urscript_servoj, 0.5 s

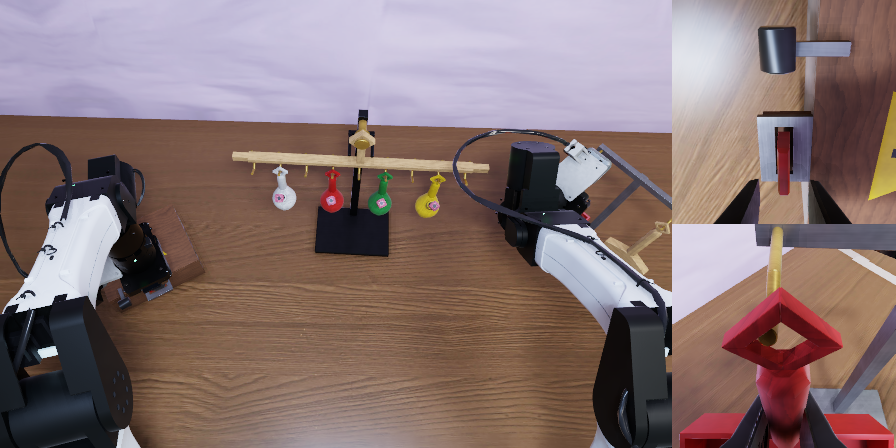R joints 4 115 78 -2 49 29, 516 -338 169, 57 -71 -42, -77 -64 4, 14. L joints 14 116 89 -63 0 -105, 366 346 91, 0 -1 -100, 87 49 -1, 26. Camera 66 59 849, 47 -1 -88, 1 -100 2
servoj([0.0658, 2.0131, 1.3563, -0.0263, 0.8497, 0.5059]) # right
rq_move(218) # right
servoj([0.2368, 2.0226, 1.5471, -1.1061, -0.0023, -1.8274]) # left
rq_move(186) # left

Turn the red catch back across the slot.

servoj([0.0658, 2.0131, 1.3579, -0.0303, 0.8497, 0.5059]) # right
rq_move(255) # right
servoj([0.2457, 2.0349, 1.5102, -1.0712, -0.0068, -1.8338]) # left
